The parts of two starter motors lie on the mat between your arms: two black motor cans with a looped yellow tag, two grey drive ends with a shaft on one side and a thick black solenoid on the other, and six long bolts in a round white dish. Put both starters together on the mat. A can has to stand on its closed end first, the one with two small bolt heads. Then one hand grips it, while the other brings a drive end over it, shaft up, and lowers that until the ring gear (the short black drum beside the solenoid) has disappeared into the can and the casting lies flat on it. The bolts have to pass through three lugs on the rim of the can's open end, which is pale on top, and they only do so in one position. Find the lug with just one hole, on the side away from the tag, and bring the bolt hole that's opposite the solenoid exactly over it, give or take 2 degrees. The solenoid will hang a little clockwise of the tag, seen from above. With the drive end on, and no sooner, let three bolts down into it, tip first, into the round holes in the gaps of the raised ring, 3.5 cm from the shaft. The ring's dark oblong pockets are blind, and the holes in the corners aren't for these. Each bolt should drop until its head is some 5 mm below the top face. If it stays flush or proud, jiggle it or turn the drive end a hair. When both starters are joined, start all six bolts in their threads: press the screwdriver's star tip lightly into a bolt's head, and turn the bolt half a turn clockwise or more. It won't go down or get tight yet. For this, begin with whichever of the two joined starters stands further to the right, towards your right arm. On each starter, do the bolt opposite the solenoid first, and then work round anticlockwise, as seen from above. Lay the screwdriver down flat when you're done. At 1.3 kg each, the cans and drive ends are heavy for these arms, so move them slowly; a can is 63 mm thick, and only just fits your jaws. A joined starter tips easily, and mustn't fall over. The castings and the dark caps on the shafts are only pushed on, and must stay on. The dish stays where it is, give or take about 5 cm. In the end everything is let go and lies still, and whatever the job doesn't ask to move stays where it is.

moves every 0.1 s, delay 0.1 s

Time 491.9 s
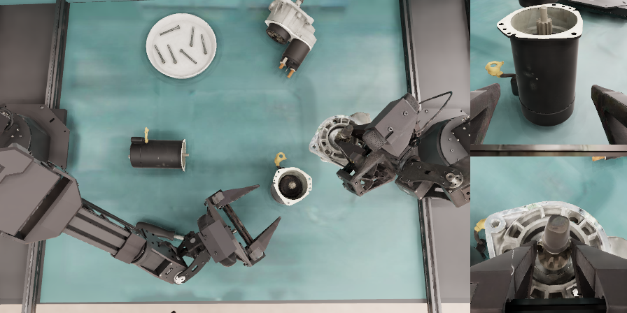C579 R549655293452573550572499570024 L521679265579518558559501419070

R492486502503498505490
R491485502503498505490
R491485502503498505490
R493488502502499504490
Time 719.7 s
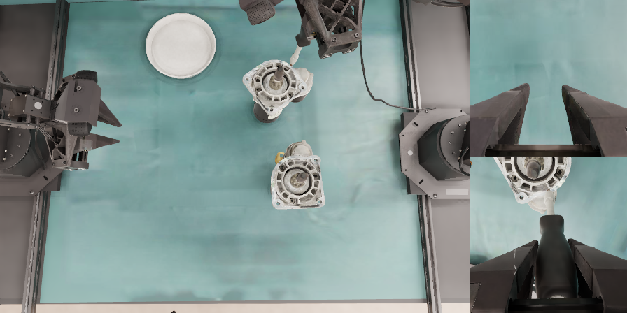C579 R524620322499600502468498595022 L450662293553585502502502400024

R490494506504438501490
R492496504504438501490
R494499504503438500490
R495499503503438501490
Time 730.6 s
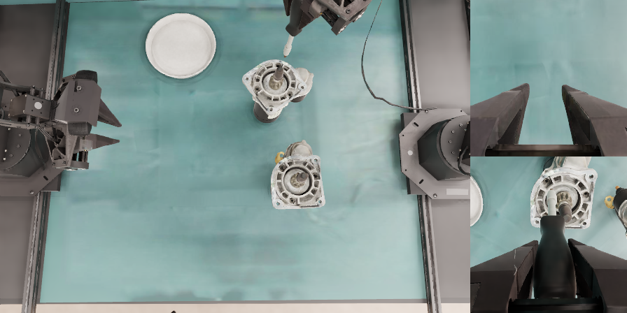C579 R526618328495600497565501424022 L450662293553585502502502400025

R508516518524475502490
R511519519529475503490
R513522521530472504490
R513524523530470503490
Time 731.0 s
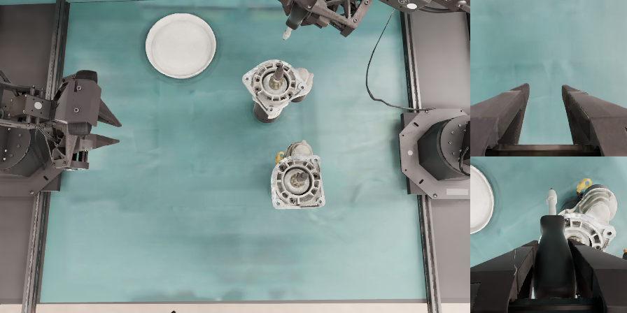C579 R528626335492597521586517451022 L450662293553585502502502400025

R512525524529467504490
R511526524528464504490
R512529526528463505490
R513531529529464505490
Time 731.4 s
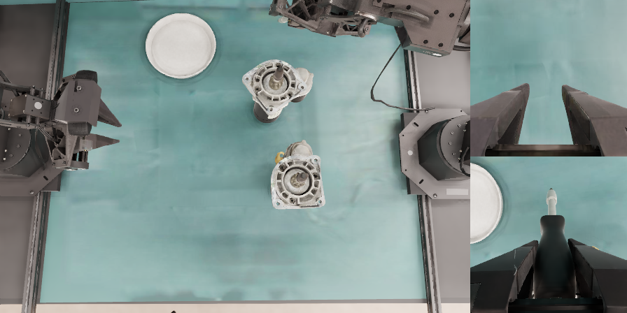C579 R530638342475586544596529497022 L450662293553585502502502400025

R515531530528465505490
R514531526528465504490
R512530523526464503490
R509529519525462501490
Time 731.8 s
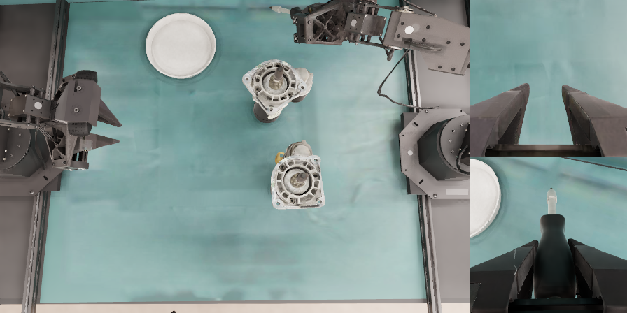C579 R534651351451569553585526546022 L450662293553585502502502400025

R508528518523460500490
R509533518521460498490
R512540514515465498490
R514544509510471499490
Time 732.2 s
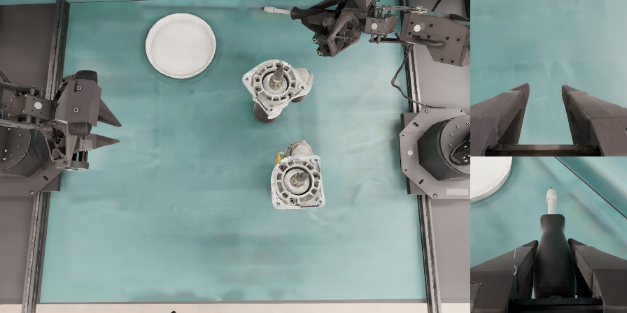C579 R537662358429557541554507584022 L450662293553585502502502400025

R511540501504483500490
R507535495500493501490
R502520494
R501508498
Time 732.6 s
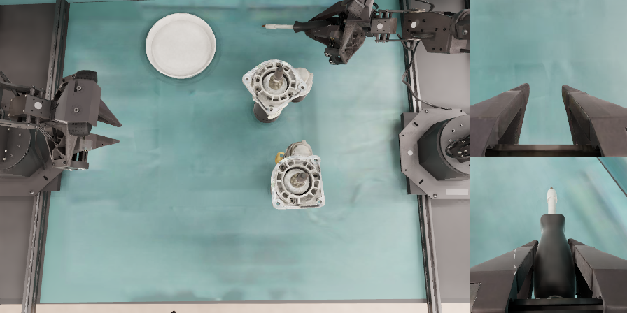C579 R540675358422556529536501593022 L450662293553585502502502400025

hold
hold
hold
hold
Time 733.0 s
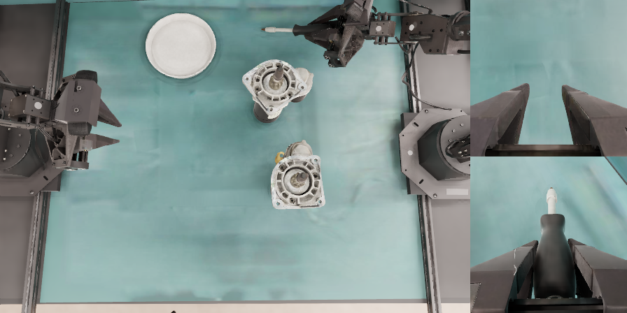C579 R540677358422556528536502593022 L450662293553585502502502400025

R499504499
R500511499
R502516499
R505518498
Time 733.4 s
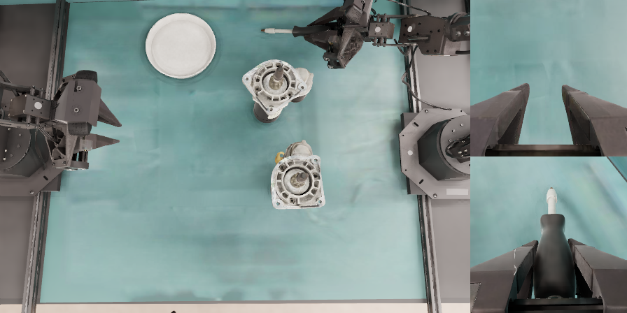C579 R540679358422556529536502593022 L450662293553585502502502400025

R507519497
R509521497
R510524497
R510525496
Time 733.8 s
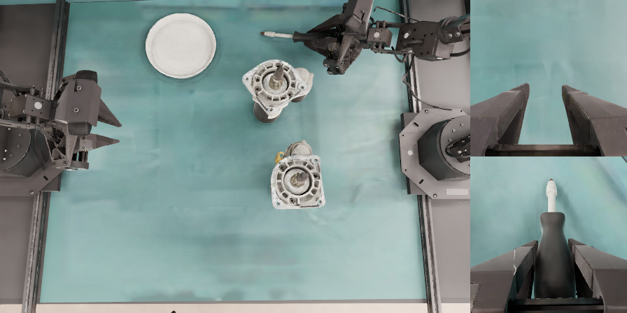C579 R542685357421554529535502594022 L450662293553585502502502400025

R508523497
R506519498
R504513498
R504507498
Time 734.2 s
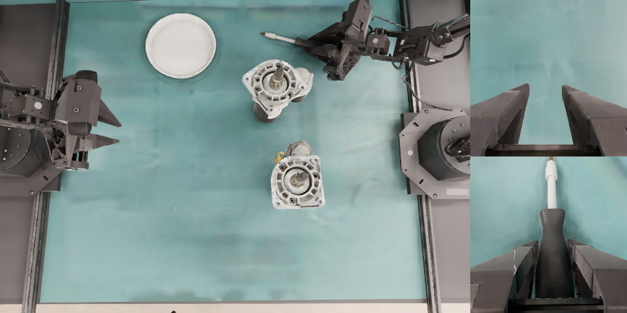C579 R543691356421554529536502593022 L450662293553585502502502400025

R503504498499500499519
R503503499500500499519
R503503499500500499516
R502502498
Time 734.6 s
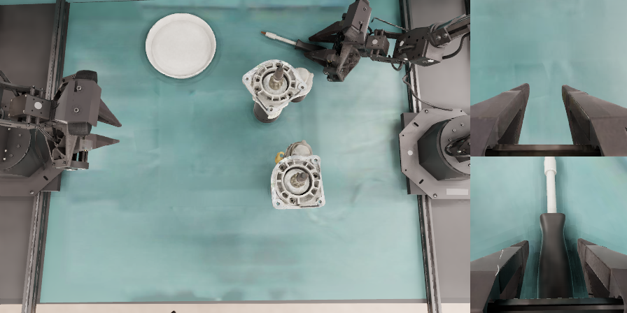C579 R544692356421555529536502593038 L450662293553585502502502400025

hold
hold
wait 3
R500490500
R500481501
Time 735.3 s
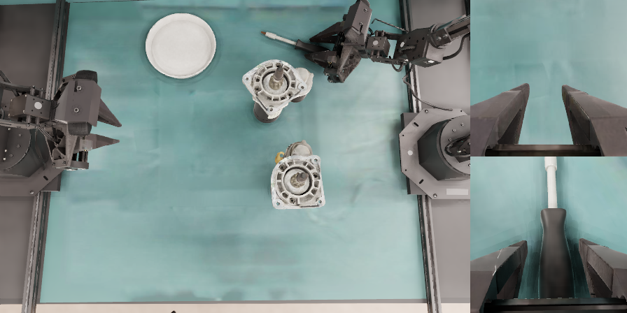C579 R544692356422555529536502593039 L450662293553585502502502400025

R504468500
R507460499
R514453496
R519449494
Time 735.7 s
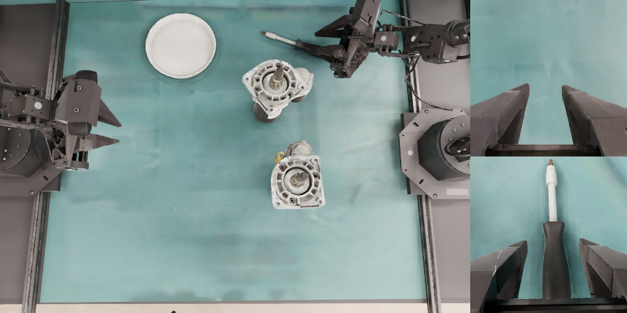C579 R546683355422556528536503593039 L450662293553585502502502400025

R518455495
R515463496
R509480497
R504490499
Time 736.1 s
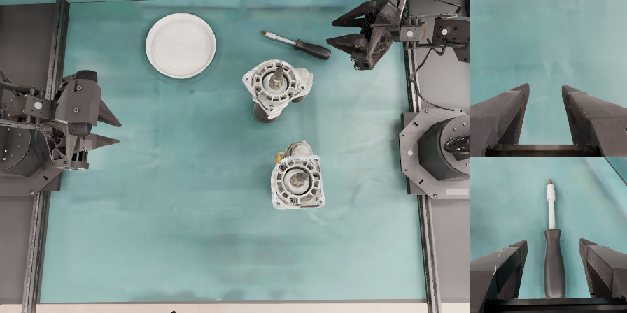C579 R552669353422555528536503593039 L450662293553585502502502400025

R500496501
R500498501
R500498502
R500497502
